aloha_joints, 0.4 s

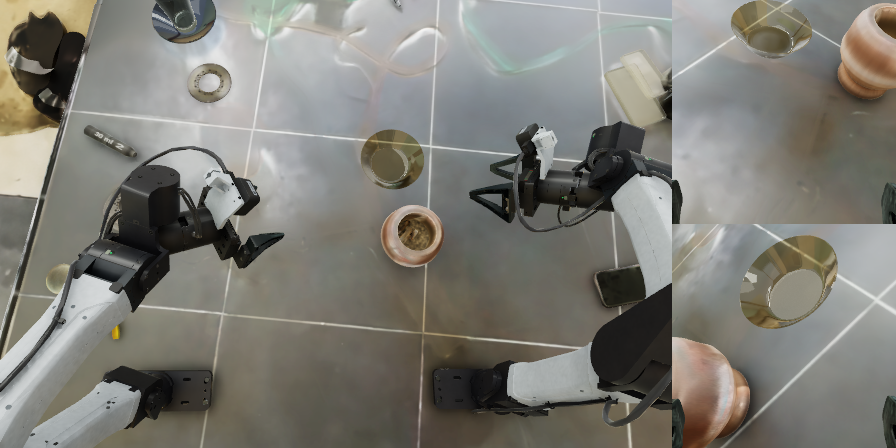R joints -20 107 77 -57 -54 -54, 374 -298 134, 30 75 -59, 67 -61 -43, 98. L joints -18 78 46 -12 37 21, 306 104 158, 36 -75 -55, -85 -51 14, 98. Camera 146 -4 772, 22 -3 -97, 0 -100 3
[-0.311, 1.363, 0.808, -0.214, 0.651, 0.363, 1.00, -0.341, 1.863, 1.347, -0.998, -0.944, -0.940, 1.00]

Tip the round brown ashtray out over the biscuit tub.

[-0.492, 1.899, 0.915, 0.259, 0.984, 0.550, 1.00, -0.486, 1.649, 0.760, -0.789, -1.192, -1.556, 1.00]
